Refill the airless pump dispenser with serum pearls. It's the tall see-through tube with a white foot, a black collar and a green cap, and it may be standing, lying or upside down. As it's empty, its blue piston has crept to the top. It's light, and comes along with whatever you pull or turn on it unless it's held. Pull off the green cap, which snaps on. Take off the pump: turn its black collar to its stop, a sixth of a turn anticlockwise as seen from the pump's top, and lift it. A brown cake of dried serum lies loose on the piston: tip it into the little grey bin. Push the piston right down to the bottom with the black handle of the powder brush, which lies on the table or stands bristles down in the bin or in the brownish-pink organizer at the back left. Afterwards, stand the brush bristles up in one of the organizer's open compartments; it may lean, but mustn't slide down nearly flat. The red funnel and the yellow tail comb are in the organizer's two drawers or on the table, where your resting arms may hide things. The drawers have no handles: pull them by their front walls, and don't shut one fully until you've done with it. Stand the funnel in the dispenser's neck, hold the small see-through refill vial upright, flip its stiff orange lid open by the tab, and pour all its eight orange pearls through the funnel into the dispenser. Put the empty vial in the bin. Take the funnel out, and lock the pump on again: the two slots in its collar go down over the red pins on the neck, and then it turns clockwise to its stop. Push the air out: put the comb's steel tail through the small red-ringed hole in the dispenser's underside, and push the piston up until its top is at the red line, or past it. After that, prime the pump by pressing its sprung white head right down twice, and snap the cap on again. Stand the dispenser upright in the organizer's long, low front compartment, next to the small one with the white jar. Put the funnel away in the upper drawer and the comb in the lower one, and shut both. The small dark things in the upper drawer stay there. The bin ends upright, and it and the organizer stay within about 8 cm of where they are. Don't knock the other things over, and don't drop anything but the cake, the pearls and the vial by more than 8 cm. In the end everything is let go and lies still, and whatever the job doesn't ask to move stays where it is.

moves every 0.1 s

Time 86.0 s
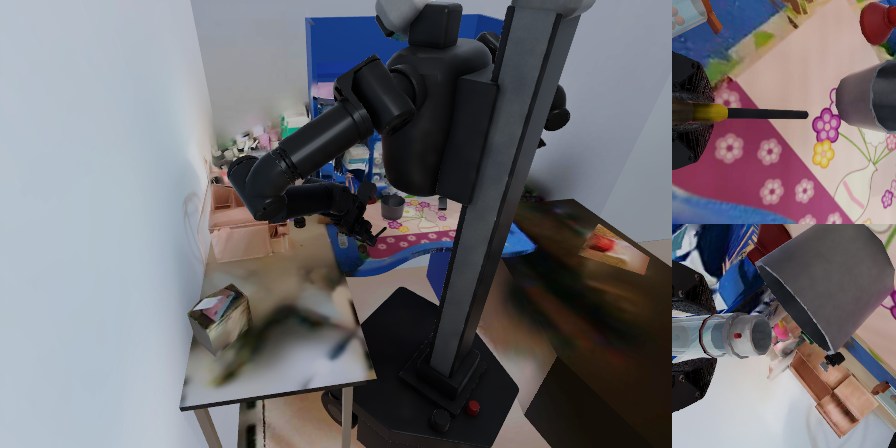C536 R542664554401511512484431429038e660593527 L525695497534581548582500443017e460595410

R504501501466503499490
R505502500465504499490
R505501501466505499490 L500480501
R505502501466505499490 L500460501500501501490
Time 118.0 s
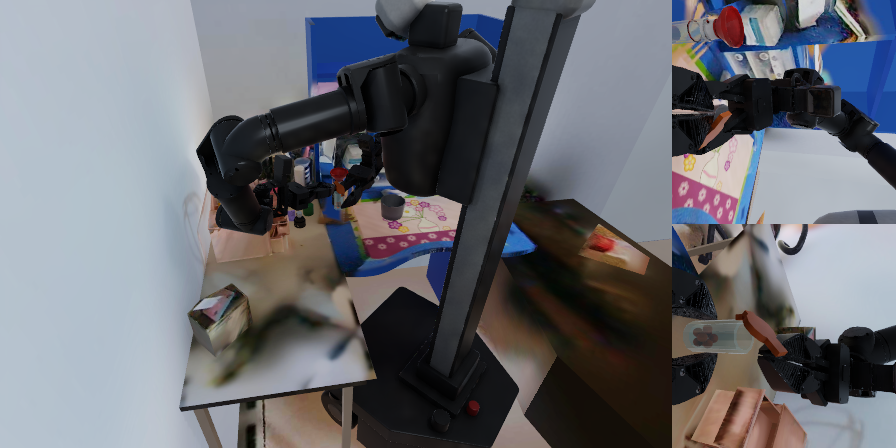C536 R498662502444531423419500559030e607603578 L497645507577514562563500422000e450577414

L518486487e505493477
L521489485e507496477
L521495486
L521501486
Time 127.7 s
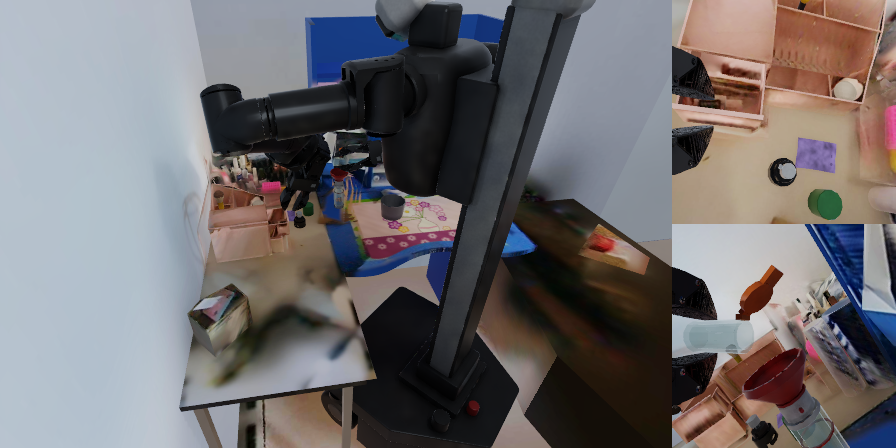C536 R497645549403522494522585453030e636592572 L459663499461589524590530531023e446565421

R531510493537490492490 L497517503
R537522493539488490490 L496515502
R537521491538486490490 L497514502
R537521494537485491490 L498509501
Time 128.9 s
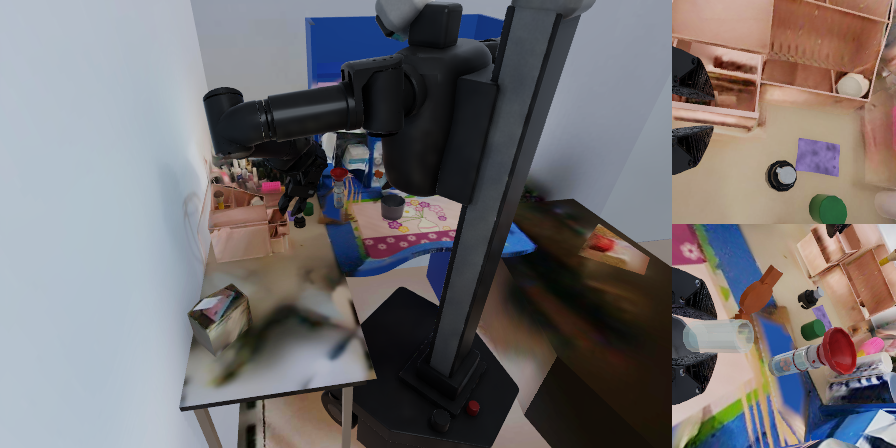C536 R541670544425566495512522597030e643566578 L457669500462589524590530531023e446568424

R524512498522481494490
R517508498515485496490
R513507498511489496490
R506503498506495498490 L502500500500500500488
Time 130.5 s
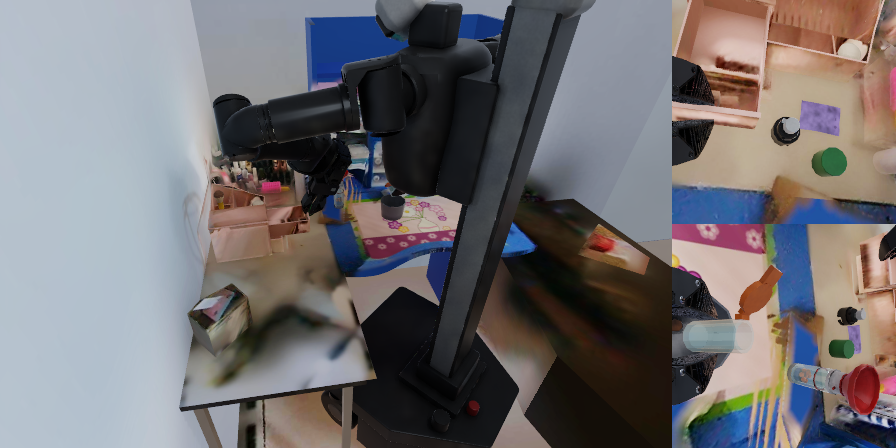C536 R548674543431572496493500600030e643564578 L474669503461589524590531531011e447574434

hold
R495511499
R491524497
R494526498
R497522500
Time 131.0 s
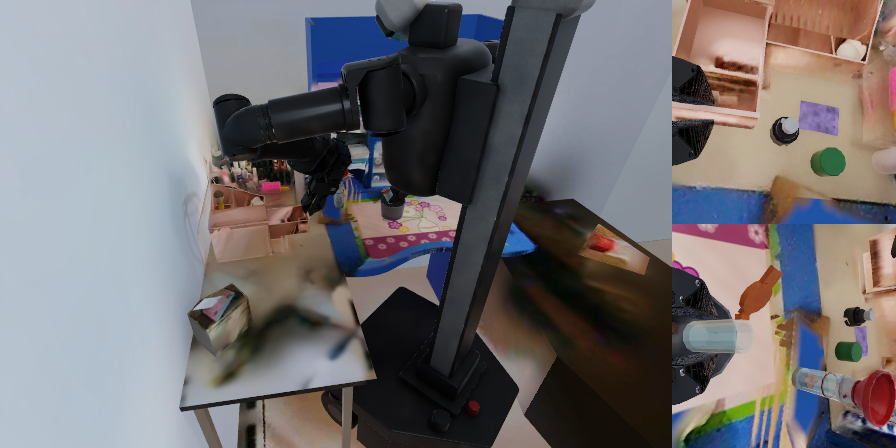C536 R545682542431572496493499600030e643572577 L474669504461589524590530531011e447573434

R500513501
R501505500
hold
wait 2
R501501500500499500514
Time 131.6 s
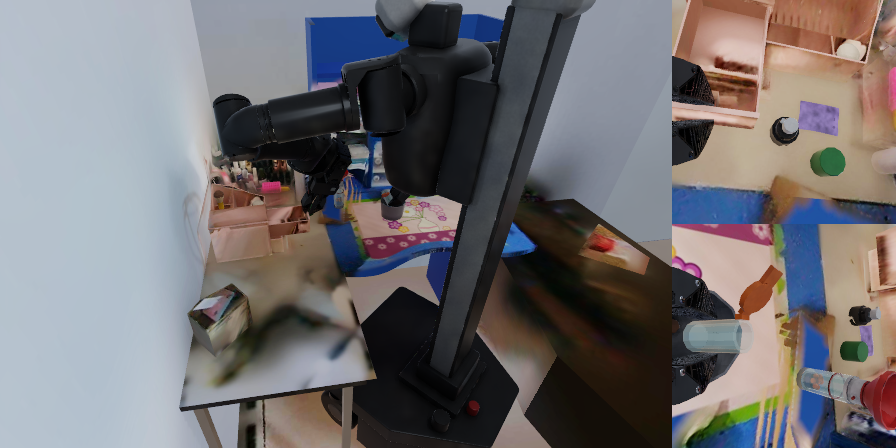C536 R545684542431572496493499600030e643574576 L474669504461589524590530531011e447573434

R500501500500500500510
R500500501500500500508
hold
hold
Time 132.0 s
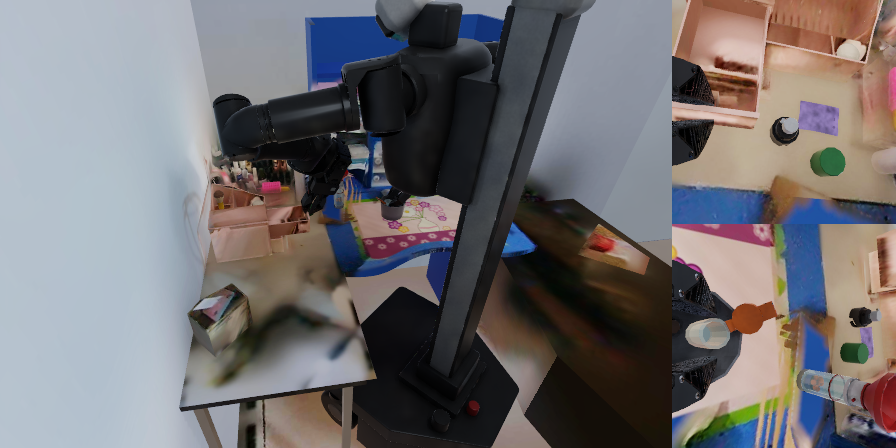C536 R545684542431572495493500600038e643574576 L474669504461589524590530531011e447573434

hold
hold
R510490501 L505489497500500500511
R520479502 L510479494500500500511
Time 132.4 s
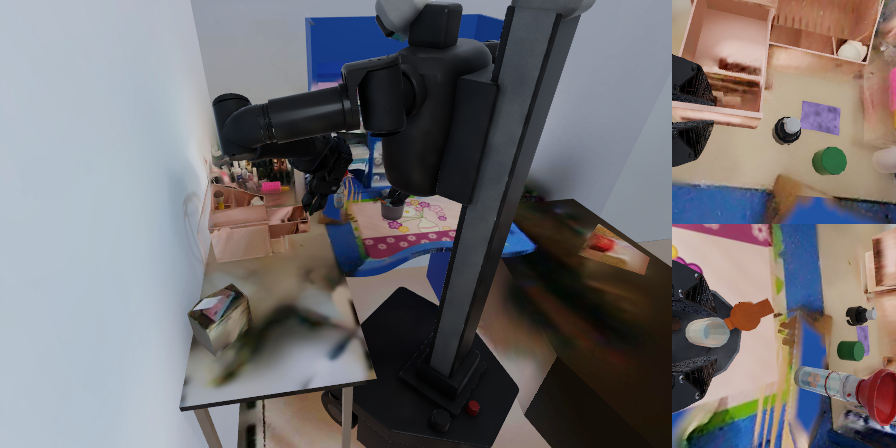C536 R547681543430572496493499600038e643570577 L475666503462589523590530531016e446573434

R527476500 L516477513500505497540
R527476498 L519482531499509494540
R507471502498497504526 L520485553500514492540
R487466506497494508526 L522490564500516491540
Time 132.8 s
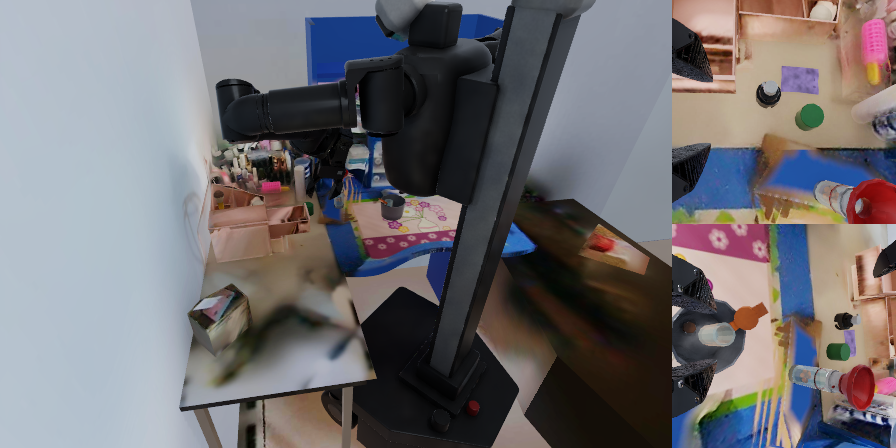C536 R552669543428569492490501599051e643558579 L485660516476594526597520516062e446567445

R461479517499494510519 L521490570502517491531
R444493524499494510507 L523491569502517491520
R436497528499494511500 L521491566502516492509
R436497531499495512500 L521492564503516492500
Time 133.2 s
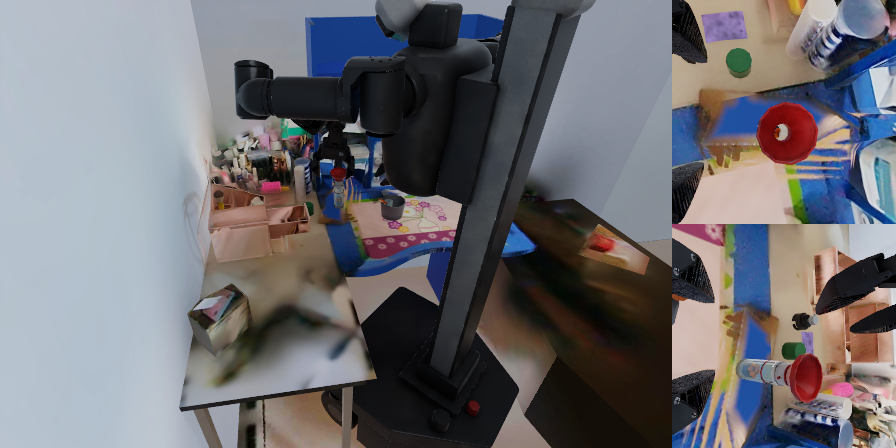C536 R531666551420557482480503598064e641567579 L495658542498595532599505491088e451563464

R438503529499495513500 L516494551503512494500e516504532
R439510529499495513500 L511495539502509495500e514507524
R456529521499495513500 L508498520501504496500
R472544516499495513500 L502498508
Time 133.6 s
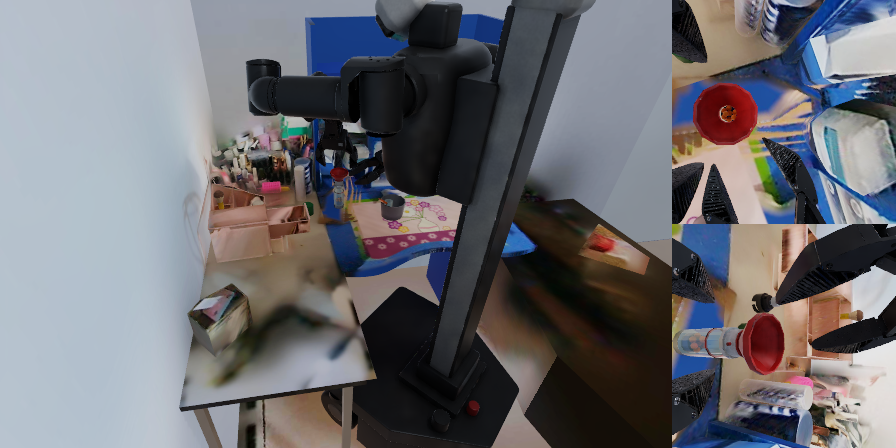C536 R510672559412539472470500595064e634591574 L499656555507594534598500480088e455563473

R492549507499497507500e478556471
R498538504499499504500e483540475
R500519503
R502509502
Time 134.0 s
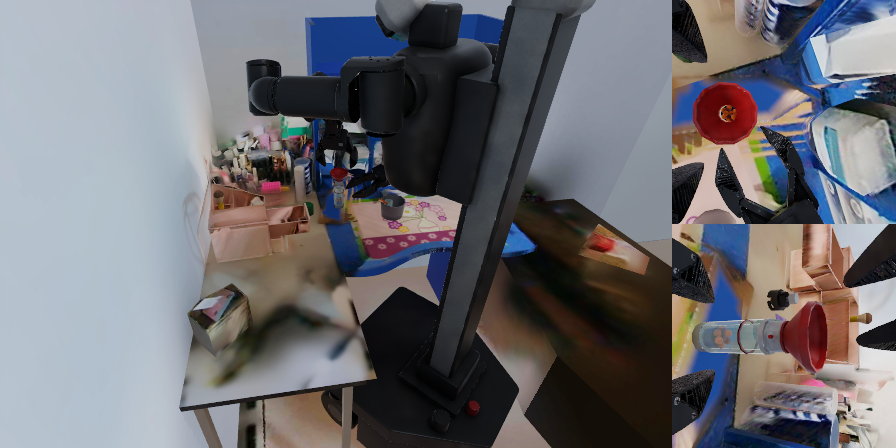C536 R509684561411534470468500595064e627606566 L499656555507594534598500480088e456564473

hold
hold
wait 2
R485502494 L501509507
R469503489500499500500 L503518514
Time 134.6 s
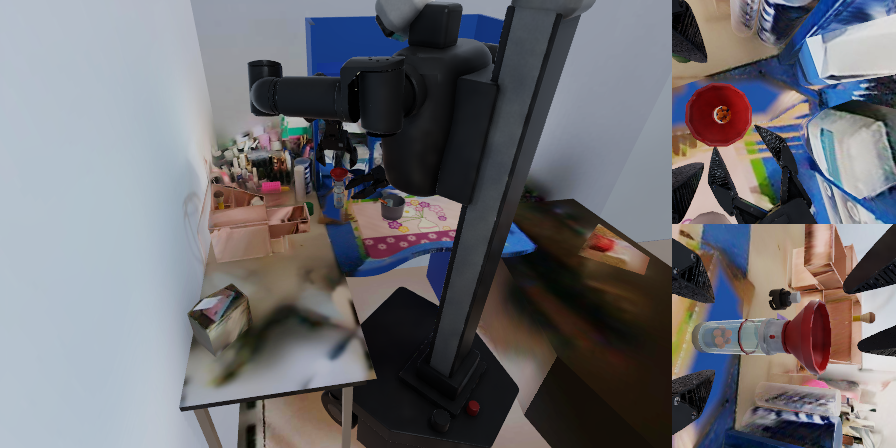C536 R505686559411535470468500595064e626607566 L500658558507594535598500481088e456565474

R466502489 L504521511
R473504493 L503519506
R487505497500500499460 L501511502499500500460
R495501499500500500460 L500505499499500500460
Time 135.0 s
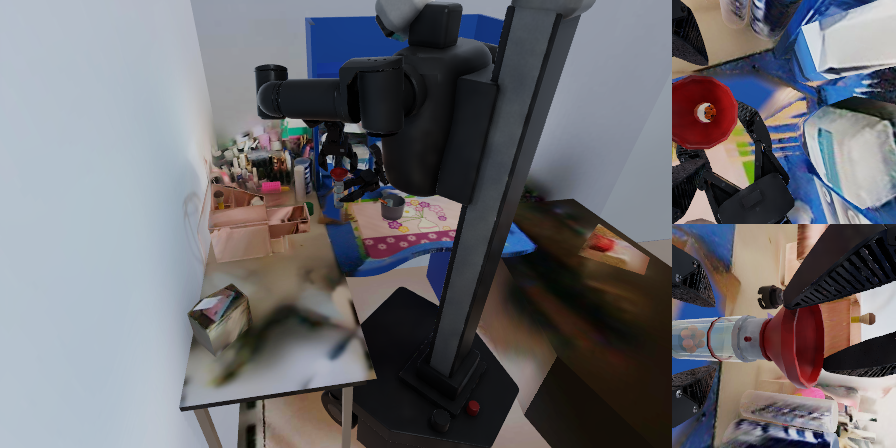C536 R497687556411534469467500594047e620612564 L500663561507594534598500481076e459568477

R499499502501500500460 L499501499500500500460
R499500501501500500463 L500501498500501500460
R499500501500500500463 L500501498499501500460
R499499501500500500463 L500502498499500500460
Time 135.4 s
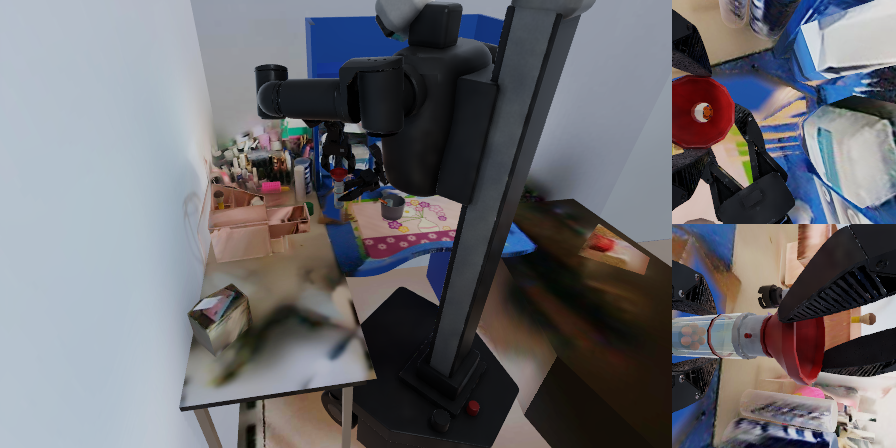C536 R497687556411534469467500594038e620611564 L501663561507594534598499481066e459568478

R499500501 L499502498499500501460e500505499
L499501498
L500501499
L500502499
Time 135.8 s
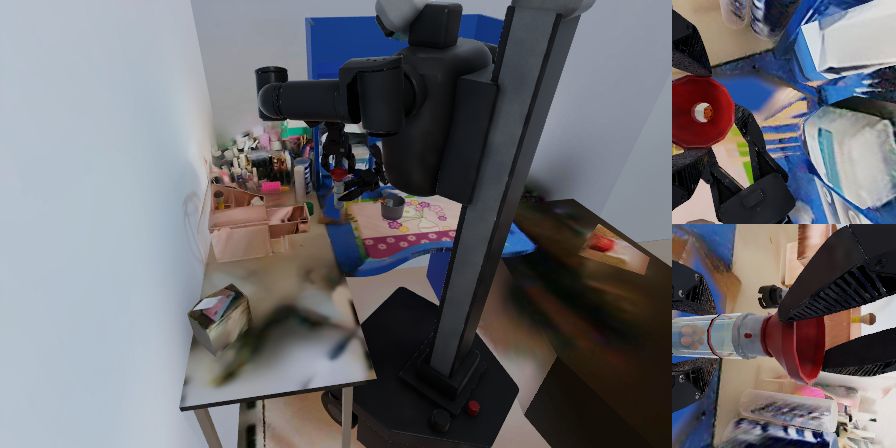C536 R497687556411534469467500594038e620611564 L500663561506594534598500481066e459568478

L499502499
L499501498
L500502498
L500502498
L500501498
L500502498
L500502498
L500502498
L500502498
L500502498
L500501498
L500493498
L500485498
L496475495
L493470490501501500490
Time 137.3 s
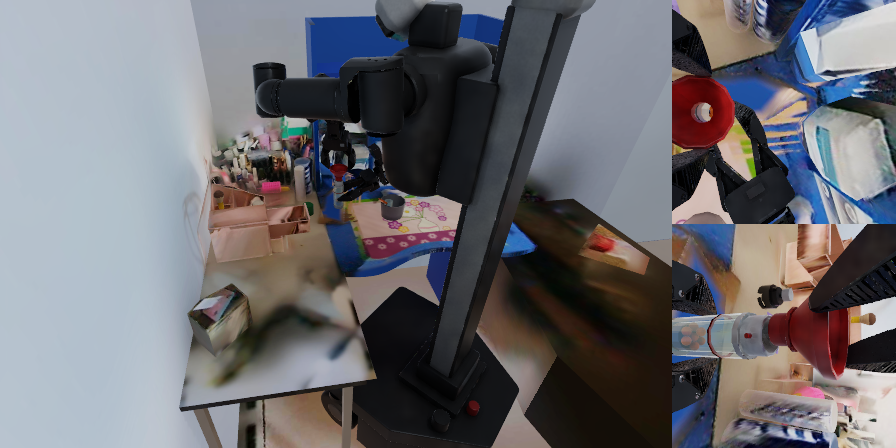C536 R497687556411534469467500594038e620612564 L500657559507594533598500480066e457566475

L477480471501503500490
L463490454501505500490
L456496443500505500490e473505436
L458496443500504500490e479506434
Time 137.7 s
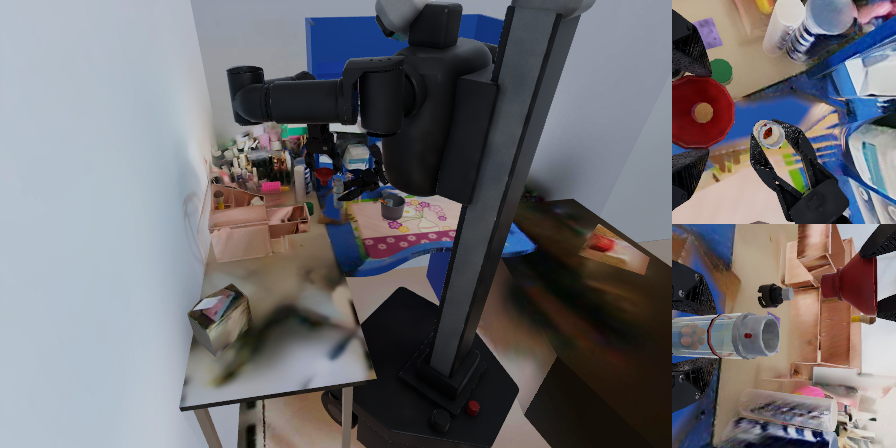C536 R497687556411534469467500594038e620611564 L486654540509594533596500473066e448564455

L461496445500504499490
L460496445500505500490
L459495445501504501490
L459495444501504500490e504497428
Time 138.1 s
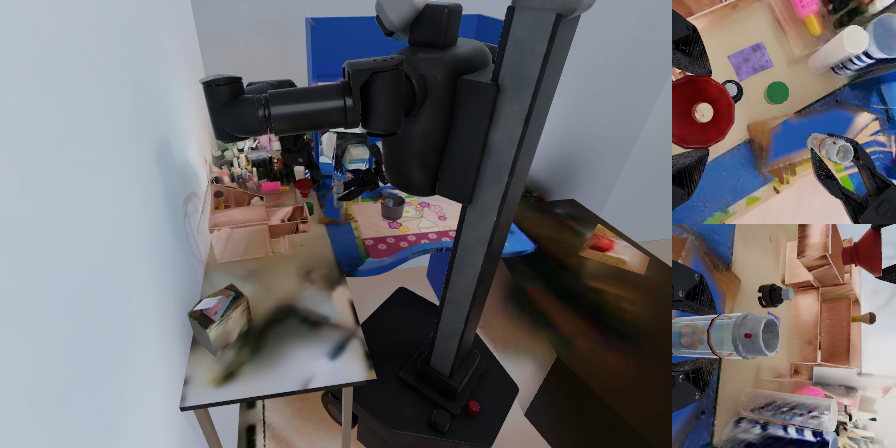C536 R497687557411534469467500594038e620611564 L470653517512594532594500466066e445562429

L462500445500504500490e510499432
L465504449500503500490
L482515470
L495524488
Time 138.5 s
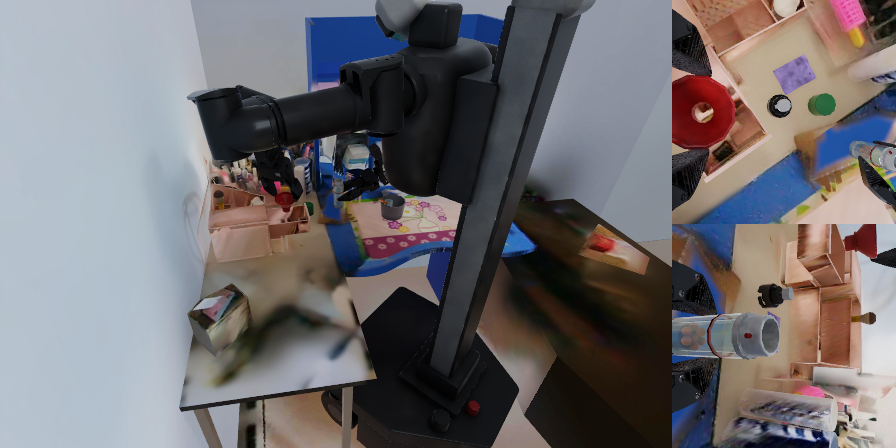C536 R497687557411534469467500594038e620611564 L459656502513594532593500462066e449562409

L503517498
L501506498
hold
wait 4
L500509503
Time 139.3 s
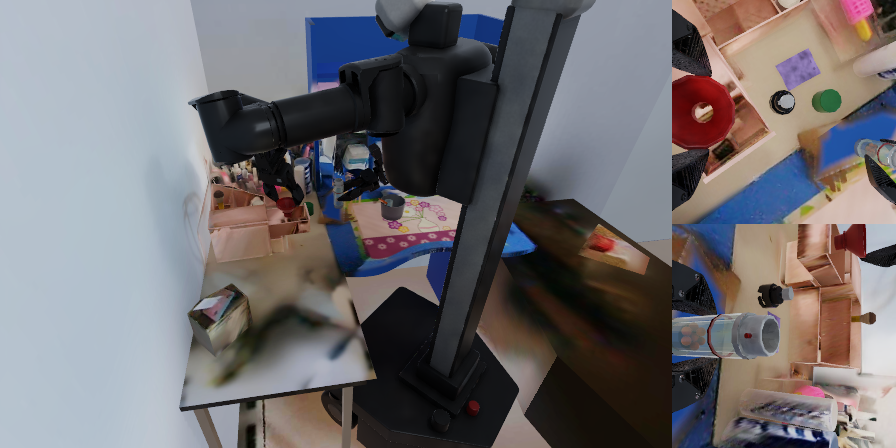C536 R497687557411534469467500594038e620611564 L459660502513594532593500462066e449564409

L501518504
L503522501
L502520500
L501517500
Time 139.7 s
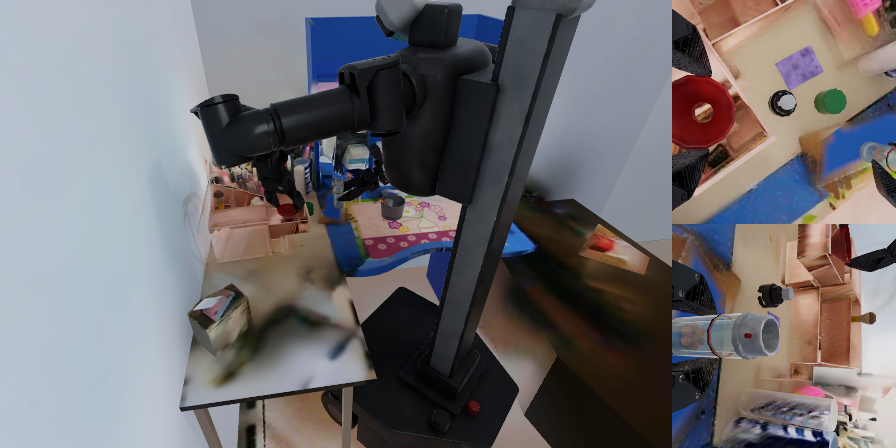C536 R497687557411534469467500594038e620611564 L459667503513594532592500462066e449566412

L501515499
L501509499
L501504499
hold
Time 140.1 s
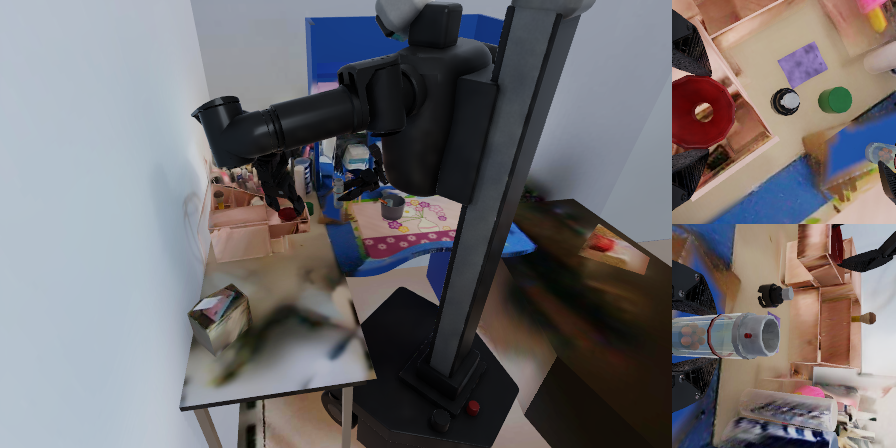C536 R497687557411534469467500594038e620611564 L459670502513594532593500462066e449568412

hold
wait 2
L500500500500500500514
L500500500500500500508
L500500500500500500506
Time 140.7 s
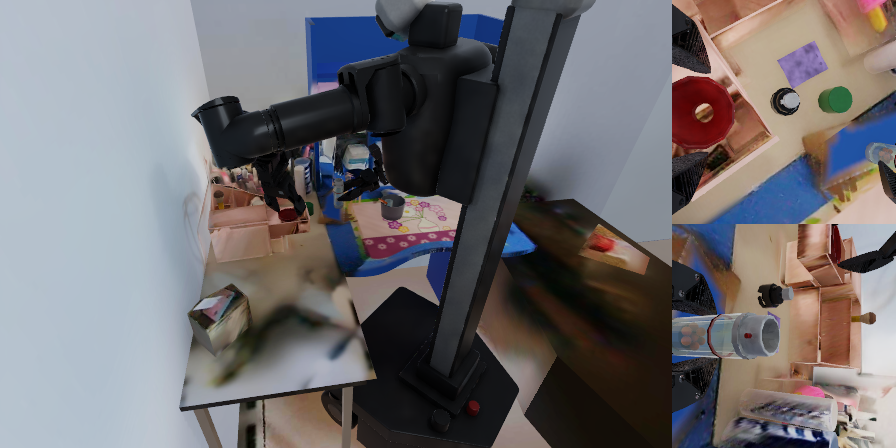C536 R497687557411534469467500594038e620611564 L460670502513594532593500462072e449568412

hold
hold
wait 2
L500485500
L501469500
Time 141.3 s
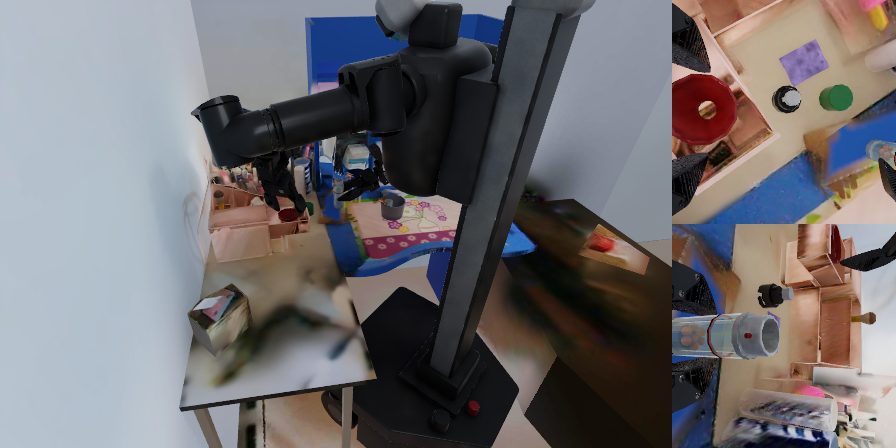C536 R497687557411534469467500594038e620611564 L460667502514594531593499462073e449567412

L505473506501491506460
L507487504500488508460
L516495503500488508460
L512494503500488508460
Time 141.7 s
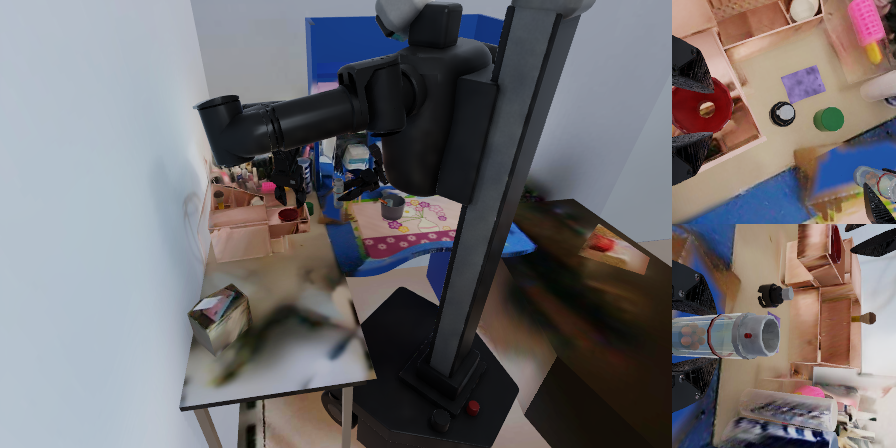C536 R497687557411534469467500594038e620611564 L463662503497595532597510480031e448568415

L517496504501487508464
L513497503501486509475
L520500502501484509490
L515501500501487508500
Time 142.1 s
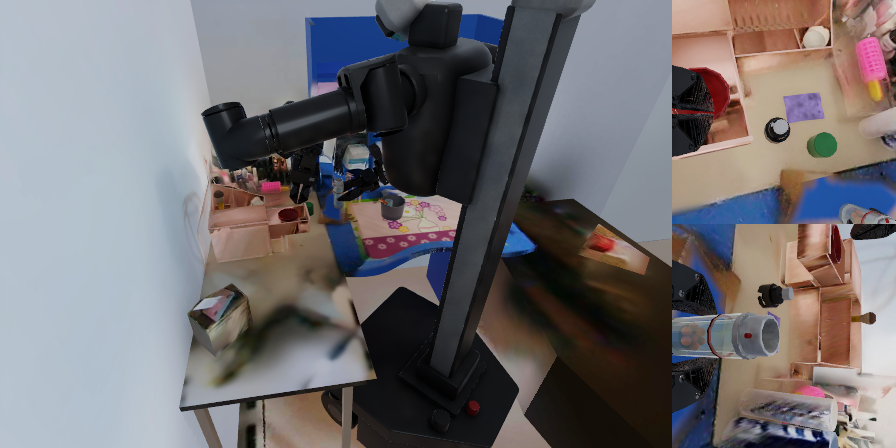C536 R497687557411534469467500594038e620611564 L467660504476592531597525502000e448573422

L524502498503483510500
L525499501506475516500
L535513498505479512500
L531524498505485509500
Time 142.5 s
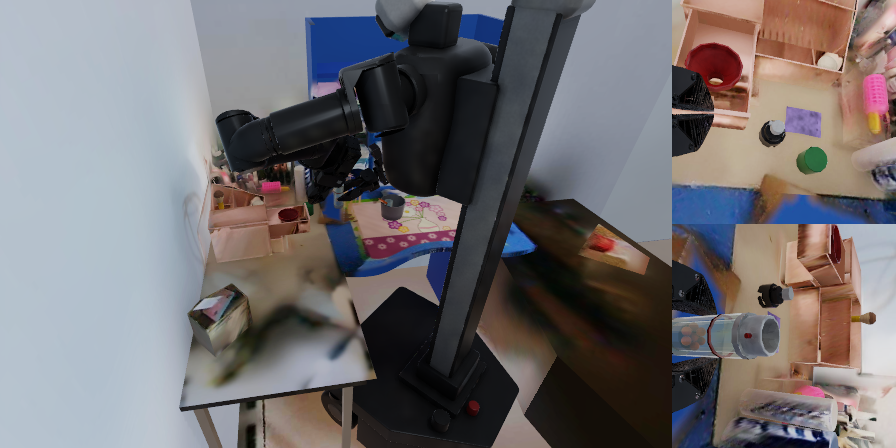C536 R497687557411534469467500594038e620611564 L478661507454585527587537533000e449579436

L506529495502491510500e504448603
L491535490500495510500e510470574
L480524489498499508500e507482536
L484508492498501503500
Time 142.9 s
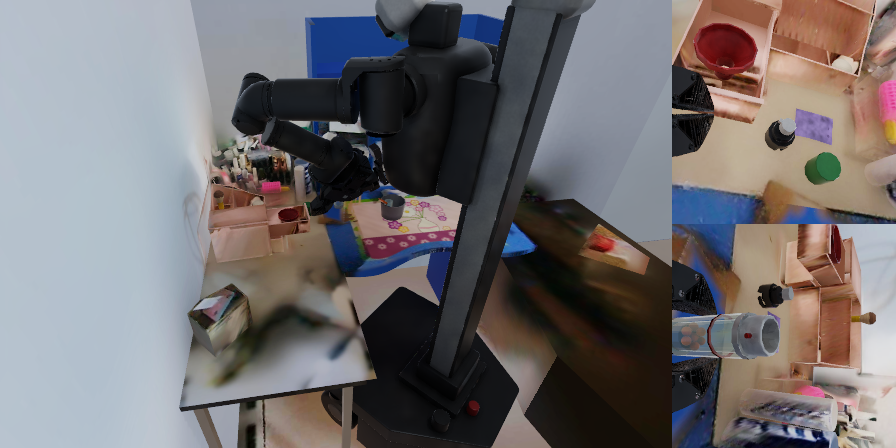C536 R497687557411534469467500594038e620611564 L477671504445580525581544538000e450568459

L486499497
L484499497
L480500496e496481497
L476499495e496479496
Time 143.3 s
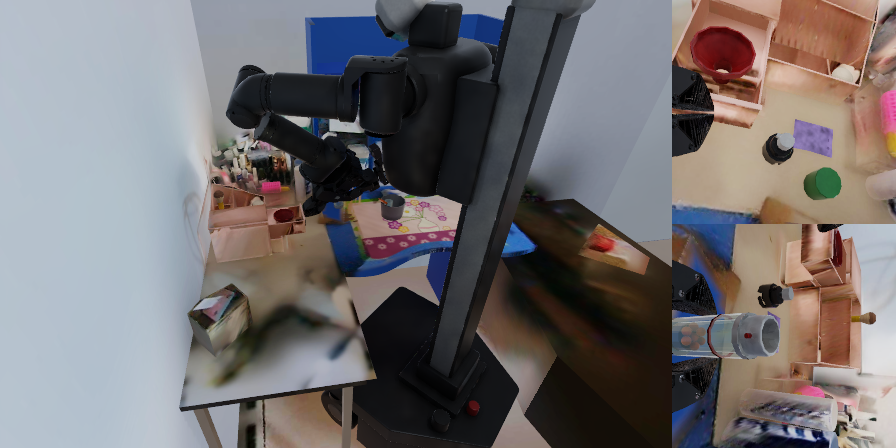C536 R497687557411534469467500594038e620611564 L470671503446580525582543538000e448564456

L473498494
L473499493
L473499494
L473499494
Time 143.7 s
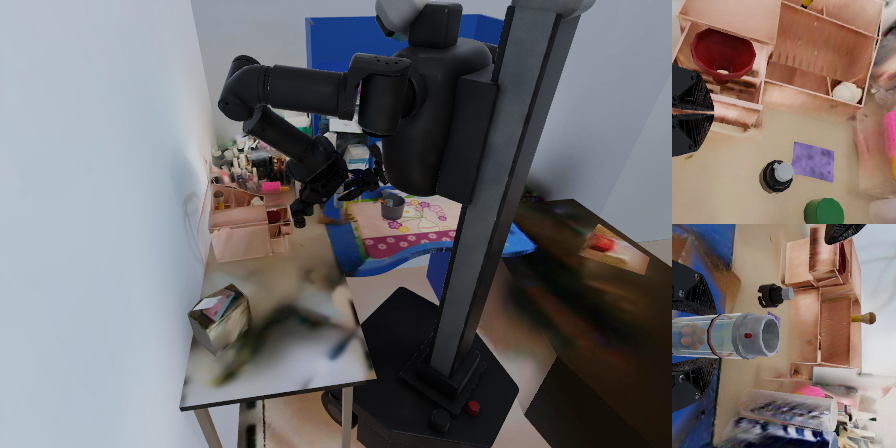C536 R497687557411534469467500594038e620611564 L460671501446580525582543538000e446558451

L473499495
L473499494
L473499494
L473499494
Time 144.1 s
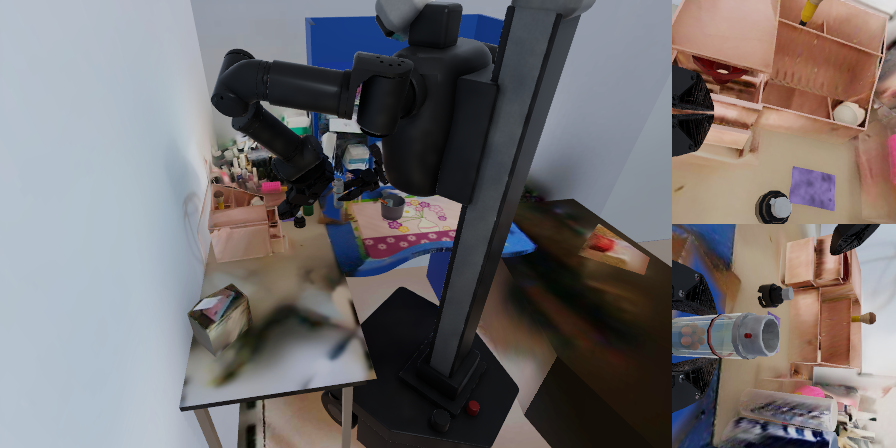C536 R497687557411534469467500594038e620611564 L450671499446580525582543538000e445553445

L478499495
L483498496
L487499498
L488499498
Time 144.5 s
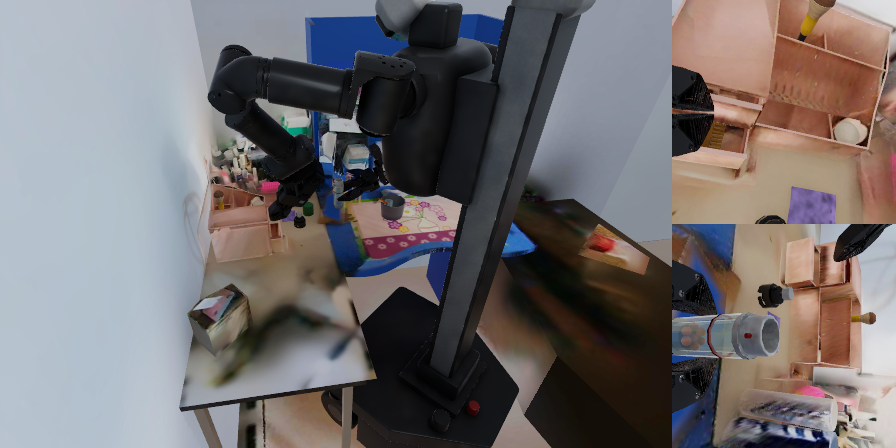C536 R497687557411534469467500594038e620611564 L444671497446580525582544538000e445551442

L493499499
L496499499
hold
hold
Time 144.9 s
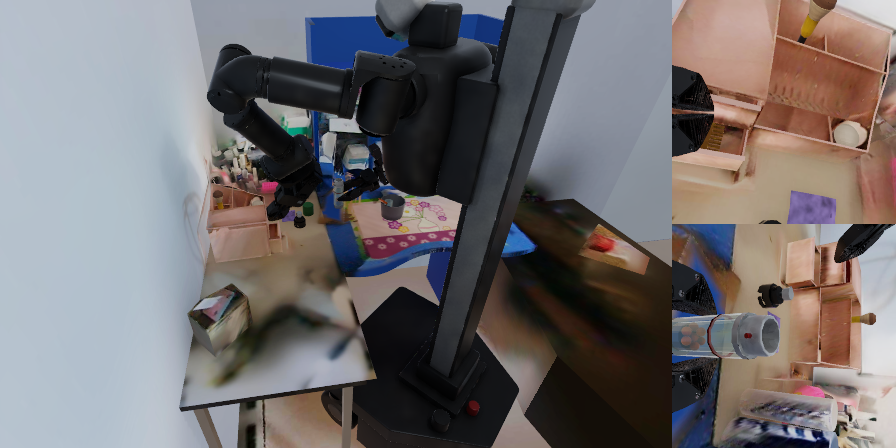C536 R497687557411534469467500594038e620611564 L443671497445580525581544538000e445551441

hold
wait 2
L518497501499502496524
L535494502498503492524
L532505501497505488520
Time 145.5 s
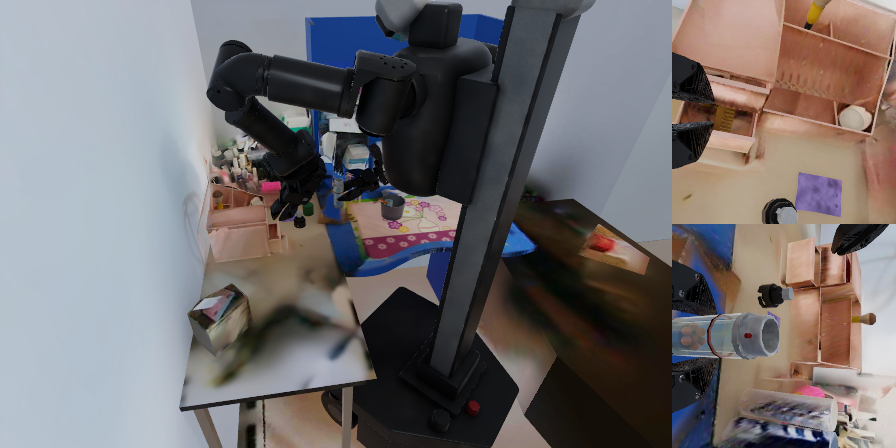C536 R497687557411534469467500594038e620611564 L451671497453585524586538535019e445549441

L518517497497507486508
L504513496498503492500e499501492
L499503497
L503500501
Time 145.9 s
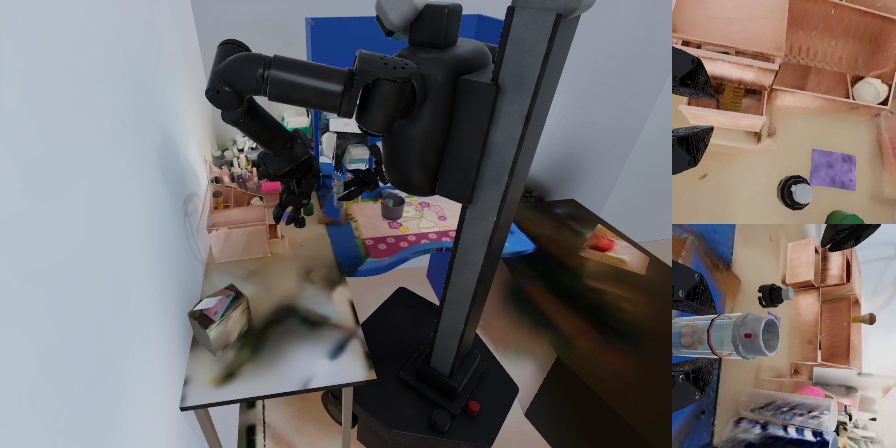C536 R497687557411534469467500594038e620611564 L453674496462589524590530531023e445549439

L503500500
L503500500
L503500500
L503501500
L503500500
L502500501
L502500501
L502500501
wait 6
L498508502
L495515504500501500500
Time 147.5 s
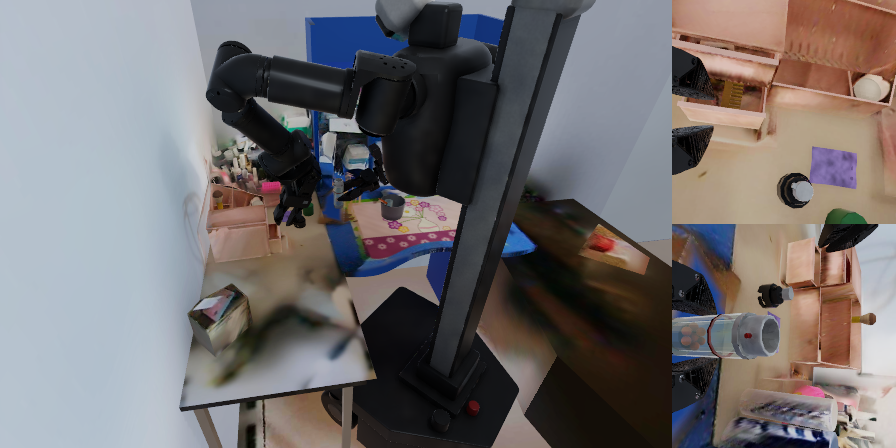C536 R497687557411534469467500594038e620611564 L453676496462589524590530530023e445550440

L494517504
L494515504
L494514504
L494513504
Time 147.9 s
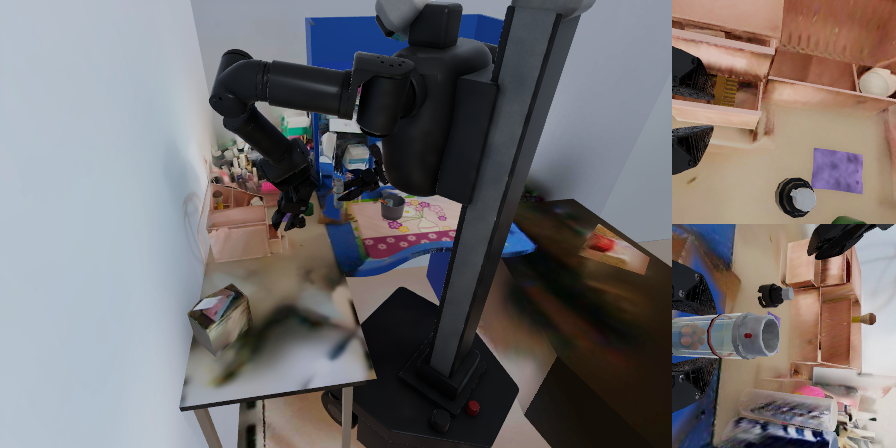C536 R497687557411534469467500594038e620611564 L451682498462589524591530530023e445554443

L498506502500500500488
L502500501500500500488
L508498502500500500491
L513499503
